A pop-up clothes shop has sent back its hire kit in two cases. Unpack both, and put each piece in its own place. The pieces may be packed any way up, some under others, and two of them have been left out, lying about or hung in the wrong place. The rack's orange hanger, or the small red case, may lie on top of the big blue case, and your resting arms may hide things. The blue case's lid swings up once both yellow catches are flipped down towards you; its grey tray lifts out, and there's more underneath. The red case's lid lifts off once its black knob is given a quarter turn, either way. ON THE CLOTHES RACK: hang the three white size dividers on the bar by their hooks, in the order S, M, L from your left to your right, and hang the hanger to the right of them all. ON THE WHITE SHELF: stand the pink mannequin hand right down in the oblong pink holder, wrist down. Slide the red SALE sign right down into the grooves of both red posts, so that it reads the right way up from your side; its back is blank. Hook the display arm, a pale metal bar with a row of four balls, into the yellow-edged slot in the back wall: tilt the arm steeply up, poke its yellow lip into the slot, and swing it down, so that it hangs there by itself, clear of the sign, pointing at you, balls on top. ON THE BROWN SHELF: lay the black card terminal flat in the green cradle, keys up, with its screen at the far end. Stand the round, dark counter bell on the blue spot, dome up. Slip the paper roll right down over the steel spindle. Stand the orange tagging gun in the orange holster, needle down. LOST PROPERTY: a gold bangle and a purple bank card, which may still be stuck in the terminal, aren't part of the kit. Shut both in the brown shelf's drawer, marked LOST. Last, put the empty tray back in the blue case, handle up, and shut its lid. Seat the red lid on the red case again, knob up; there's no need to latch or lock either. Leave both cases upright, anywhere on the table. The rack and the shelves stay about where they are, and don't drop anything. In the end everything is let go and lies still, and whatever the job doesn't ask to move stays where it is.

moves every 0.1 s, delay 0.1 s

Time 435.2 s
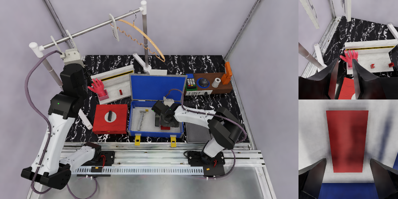C560 R527736346502594533600499496081 L427645375472525593596503528024

hold
R499499500500499501461
R499499499500500501461
R499499499500500501473
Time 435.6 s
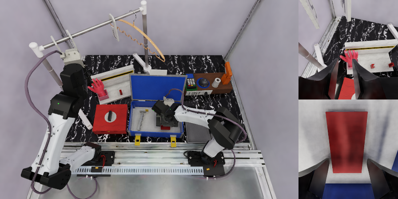C560 R527736346502594534600499497057 L427645375472525593596503528024

R499499499499500501486
R499499499499500501486
R499499499499500501486
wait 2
R501500498499500500490
R502500496498500499490
R503493495
R504486494497500498490
R500480497499500500490
R496475501500500502490
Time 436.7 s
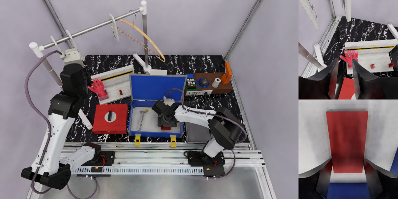C560 R529735345504595531600497497057 L427645375472525593596503528024

R493478504502500503490
R494482505502500503490
R496488503
R497491502
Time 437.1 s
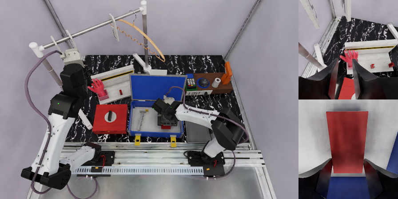C560 R528732345502595532600499497057 L427645375472525593596503528024

R497491503
R496490504
R496491504
R497493503
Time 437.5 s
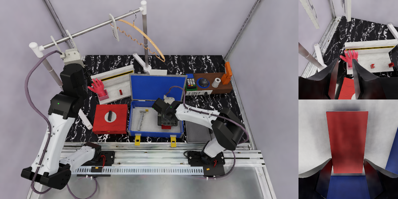C560 R527731346502595532600499497057 L427645375472525593596503528024

R499497501
hold
hold
hold
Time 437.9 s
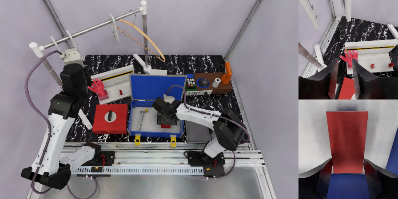C560 R527730346501595532600500497057 L427645375472525593596503528024

hold
R498497497499496502490 L502499499501502503514
R495494495497492504490 L504498498502505507514
R491485492495487507490 L509501495502510512510
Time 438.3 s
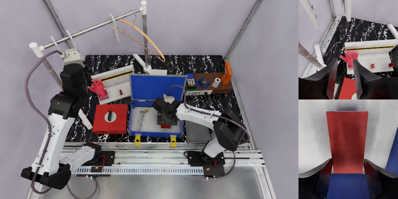C560 R526729346499595532600501499057 L427645375472525593596504528038

R487478490494483511490 L513504492502514516500
R483471489493480514490 L518504488502517518500
R481467489493478516490 L519504487502518520500
R481465488493477516490 L521506488502519521500
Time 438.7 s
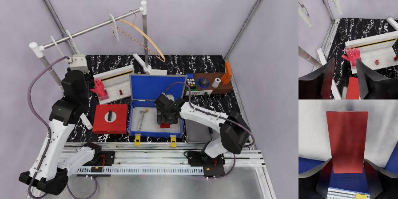C560 R523721344484595526598513514057 L431647371482521596597518514038

R480465487492477516490 L521509488501519522500
R480465486492477517490 L520509488501519521500
R480465485492477517490 L520509488501520521500
R481465485492477518490 L520510487501520521500
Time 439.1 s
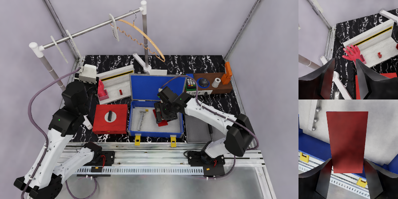C560 R518711342466593516591528530057 L437651365497518598593536496038

R480463484492476518490 L521509485502520521500
R480462484492476519490 L522509485502520521500
R479462484492476519490 L521511485501520522500
R480465483491476518490 L519512485501519522500
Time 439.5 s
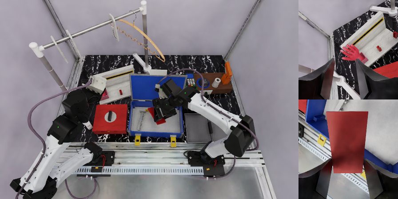C560 R513698340449586505578544545057 L443653360513517598582553479038

R480468483490476518490 L518514484500519522500
R480469484489476517490 L518517483500519522500
R480469484489476518490 L518518483499519523500
R480468485490477518490 L518519483499519523500
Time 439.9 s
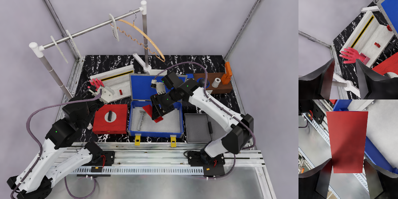C560 R508687338437577490560556556057 L448656355528519594566567466038

R481469486490478518490 L518519483499519523500
R482473488491481515490 L517519483500519523500
R483477491492483513490 L517519482500519523500
R486484493493487511490 L516519482500519523500
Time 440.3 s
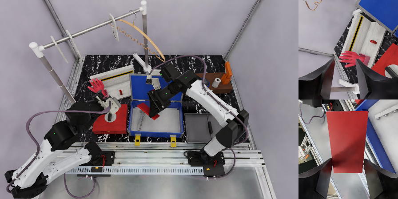C560 R504678337431568476543565563057 L454659350542525587545578456038

R488489494493490509490 L516519482500519523500
R491495495494494506490 L515519483500518523500
R492497497495496505490 L515517482501518522500
R493499498495497504490 L515516482501519522500
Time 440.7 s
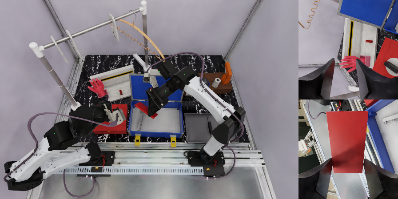C560 R502675336430565472537567564057 L460663345553534578519584450038

R493500498495497504490 L515515482501519522500
R493499498495497504490 L515514483501518522500
R493500498495497504490 L516512483501519522500
R493500498495497504490 L516509483502519521500
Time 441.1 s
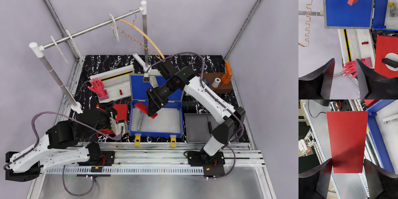C560 R502675336429565471536568564057 L465668339559545567492586449038

R494500498495498503490 L514509483502519520500
R495499499497498503490 L515509481502520520500
R497498499 L515509481502520520500
R498497499 L515509481502520520500
